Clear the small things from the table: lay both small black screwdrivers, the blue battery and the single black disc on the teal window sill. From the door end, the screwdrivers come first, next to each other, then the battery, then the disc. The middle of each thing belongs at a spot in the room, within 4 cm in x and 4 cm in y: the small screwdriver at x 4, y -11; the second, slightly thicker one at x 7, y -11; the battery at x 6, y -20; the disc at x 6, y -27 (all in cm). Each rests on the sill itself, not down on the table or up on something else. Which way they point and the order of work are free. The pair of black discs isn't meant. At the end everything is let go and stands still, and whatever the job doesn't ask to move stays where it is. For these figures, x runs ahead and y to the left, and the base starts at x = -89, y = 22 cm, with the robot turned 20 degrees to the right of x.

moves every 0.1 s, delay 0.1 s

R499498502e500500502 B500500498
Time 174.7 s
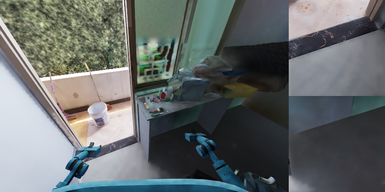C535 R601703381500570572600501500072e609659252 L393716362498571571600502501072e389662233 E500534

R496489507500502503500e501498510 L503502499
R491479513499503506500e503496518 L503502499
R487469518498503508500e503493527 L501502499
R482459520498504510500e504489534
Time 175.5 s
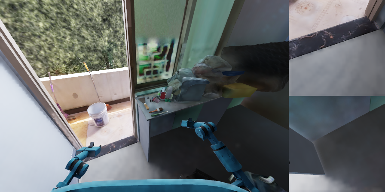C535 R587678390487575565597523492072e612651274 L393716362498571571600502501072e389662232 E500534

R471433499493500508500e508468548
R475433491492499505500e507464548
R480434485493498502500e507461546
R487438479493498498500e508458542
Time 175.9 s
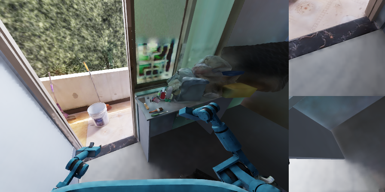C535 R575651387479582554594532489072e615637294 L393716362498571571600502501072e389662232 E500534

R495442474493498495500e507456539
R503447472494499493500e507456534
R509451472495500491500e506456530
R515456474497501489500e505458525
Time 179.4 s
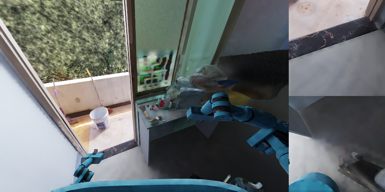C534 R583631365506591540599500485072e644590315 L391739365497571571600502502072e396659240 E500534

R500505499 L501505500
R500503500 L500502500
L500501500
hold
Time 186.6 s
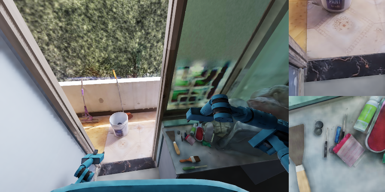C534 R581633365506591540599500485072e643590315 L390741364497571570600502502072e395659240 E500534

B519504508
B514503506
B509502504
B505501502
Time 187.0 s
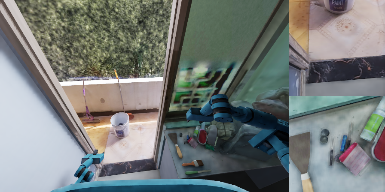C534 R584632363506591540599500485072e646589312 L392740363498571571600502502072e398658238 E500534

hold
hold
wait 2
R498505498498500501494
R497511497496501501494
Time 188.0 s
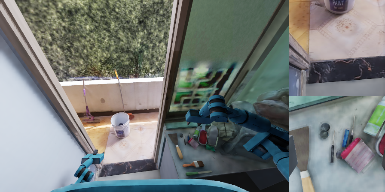C534 R583639361505594534599500484059e642597311 L393740362498571571600502502072e398658238 E500534

R497513498496501501500e488521496
R497513497496500501500e486526495
R495515496495500502500
R498508498
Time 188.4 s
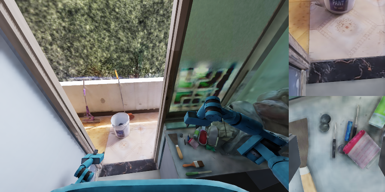C534 R582644360505596528598500483056e638604309 L393740362498571571600502502072e398658238 E500534

R498508498498501500485e490514497
R497512498496501500485e487518496
R495514497495500501493
R497513497496500502500
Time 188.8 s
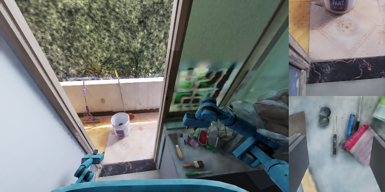C534 R581649360504597523598500482043e635609308 L393740362498571571600502502072e398658238 E500534

R497513497496500501500
R498513497496501500500e489512497
R498510498497501501500e489513496
R496511498496500502485
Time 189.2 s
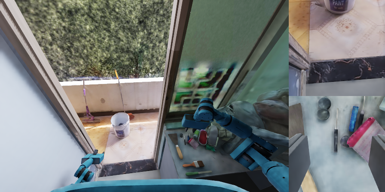C534 R580654359503598517598500481042e632612307 L393740362498571571600502502072e398658238 E500534

R497513498496500501485
R497513497496501500494
R497513497495500501500
R497513498495500501500
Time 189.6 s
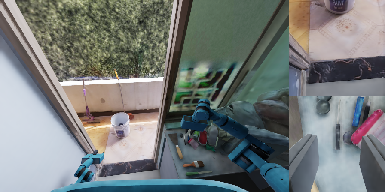C534 R579659358502599511598500480029e630615307 L393740362498571571600502502072e398658238 E500534

R498513497496501501500e490510497
R498510497497500501500e491510496
R497510498498500501492
R498510499498501500492
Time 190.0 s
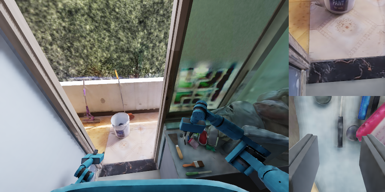C534 R578665357500600505598501480026e627618305 L393740362498571571600502502072e398658238 E500534

R499509499
R499508499498500500500
R499508499
R499507499499500501500
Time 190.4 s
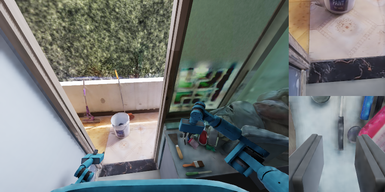C534 R578669356500600503598500479022e627619305 L393740362498571571600502502072e398658238 E500534

R499506499
R500505499499500500500
R500505499
R500505500499500500500e494505498
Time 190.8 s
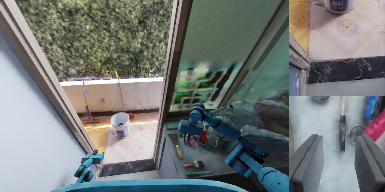C534 R577671356500600501598501479022e626620304 L393740362498571571600502502072e398658238 E500534

R499504500e494505498
R498503499
R500503500
R500503500
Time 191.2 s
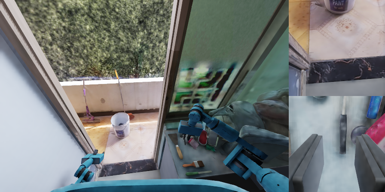C534 R577673356500600500598500479022e625622304 L393740362498571571600502502072e398658238 E500534

R500503500
R500502500
R500502500
R500502500
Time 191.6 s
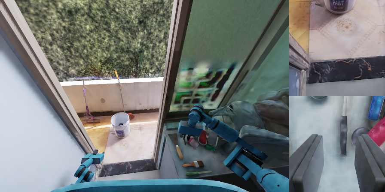C534 R577674356500600500598501479022e625622303 L393740362498571571600502502072e398658238 E500534

R500502500
R500502500
R500502500
R500502500
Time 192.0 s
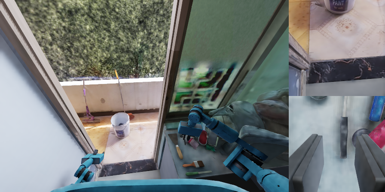C534 R577675356500600500598501479022e625622303 L393740362498571571600502502072e398658238 E500534

R500502499
R500502499
R500502500
hold
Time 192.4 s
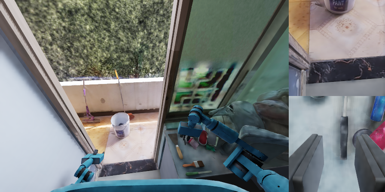C534 R577676356500600500598501479022e625623303 L393740362498571571600502502072e398658238 E500534

hold
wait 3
R499503495
R497505490
R497506488
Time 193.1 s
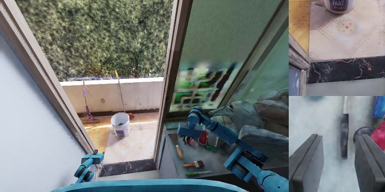C534 R577677354499600500598501479022e625624302 L393740362498571571600502502072e398658238 E500534

R498504491
R498506492499499500500
R498508490
R499508491
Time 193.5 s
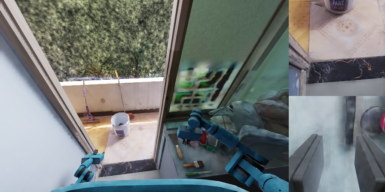C534 R575680350499600500598501480022e625626299 L393740362498571571600502502072e398658238 E500534

R499509496
R499511499
R500507499
R500502499
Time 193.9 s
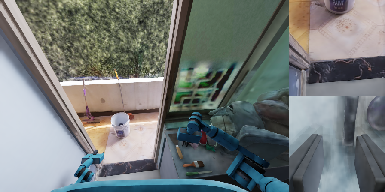C534 R575684349499600500598501480022e625628297 L393740362498571571600502502072e398658238 E500534

R500501500
R500501500500500500479
R500500500500500500479
R500499500500500500492
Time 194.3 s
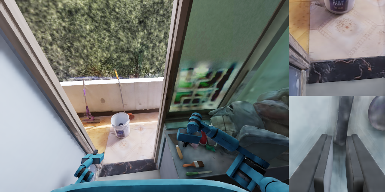C534 R575684348499600500598501480008e625628297 L393740362498571571600502502072e398658238 E500534

R500499500500500500495
R500500500500500500495
R500500500500500500495
R500493500
R500488500
R500491501
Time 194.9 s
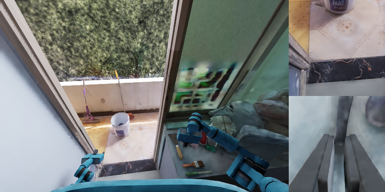C534 R575684348500600499598500481007e625628297 L393740362498571571600502502072e398658238 E500534

R500491503
R499488504
R498486505
R499490504
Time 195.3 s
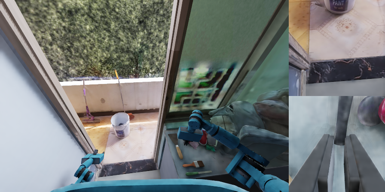C534 R576679349500600499598500480007e625626299 L393740362498571571600502502072e398658238 E500534

R499491504
R498489505
R499492504
R500497502
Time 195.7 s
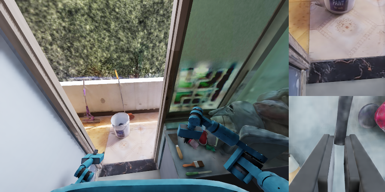C534 R575675351500600499598500481007e624624302 L393740362498571571600502502072e398658238 E500534

hold
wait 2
R498500505500505500495
R495500511501511501495
R494499511501511501495
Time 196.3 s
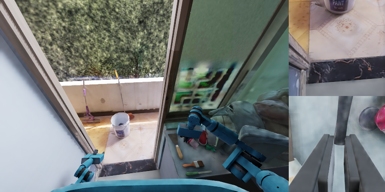C534 R574675352500600499597500475007e623624302 L393740362498571571600502502072e398658238 E500534

R495499511500510500495
R494499512501511500495
R494499512501512501495
R495500512500512501495
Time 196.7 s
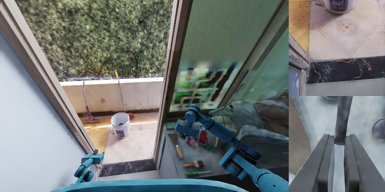C534 R572675357499600501591501458006e619623304 L393740362498571571600502502072e398658238 E500534

R495499512501512500495
R494499512501511501495
R494499512500511501495
R494499513501512500495
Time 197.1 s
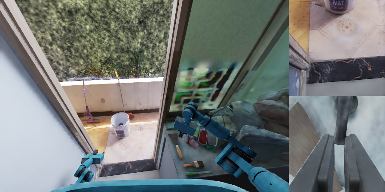C534 R570675363498600502581503442006e615622306 L393740362498571571600502502072e398658238 E500534

R494499513501512501495
R494499511500512501495
R494499512501512500495
R494499512501511500495
